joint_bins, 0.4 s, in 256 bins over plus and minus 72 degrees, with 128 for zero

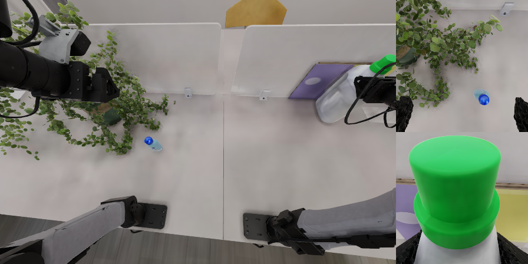R joints -44 110 78 4 -44 -20, 459 -507 187, 94 6 -34, 6 -100 -1, 56. L joints 12 76 98 -83 7 11, 276 271 303, 48 -2 -88, -2 -100 1, 94. Camera 65 -3 549, 43 8 -90, 8 -100 -5

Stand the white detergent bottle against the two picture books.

128 128 128 128 128 128 69 128 128 128 128 128 128 255
